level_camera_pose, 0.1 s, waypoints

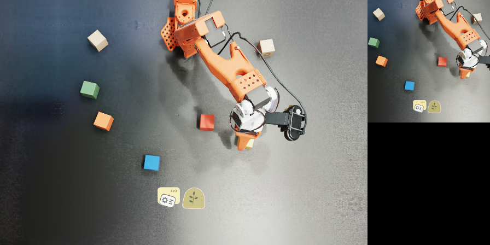R 126 647 128, 4 100 -8, 25 7 97, 47. Camera 705, 0 98 22, 100 0 0
R531662282504600492525507597047

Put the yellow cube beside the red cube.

R534665280502600496526503597048
